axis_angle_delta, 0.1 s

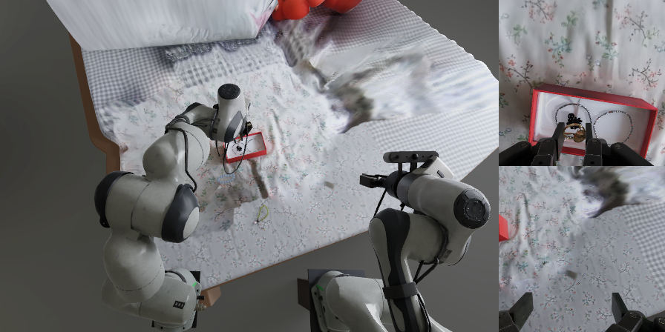R 346 -352 393, 47 0 -88, 4 -100 2, 88. L 591 90 123, 3 -6 -100, 40 -91 7, 27. Camera 75 49 1190, 35 -1 -94, 2 -100 2

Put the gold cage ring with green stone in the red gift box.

left position: 0.3 -4.2 -0.8; rotation: 0.03 -0.84 0.54 1.8; gripper: 0.0
